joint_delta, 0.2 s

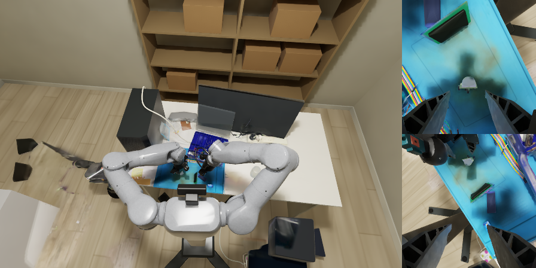R joints 51 -59 -56 -126 138 38 -1, 275 -45 181, -7 30 -95, 73 -63 -26, 44. L joints 4 -46 16 -110 -5 30 -69, 335 104 67, -2 -5 -100, -82 58 -1, 44. Camera -170 -42 1329, 52 1 -85, 1 -100 -1

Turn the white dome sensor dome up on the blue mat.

R506509492499536486486501 L500500500500500501500501
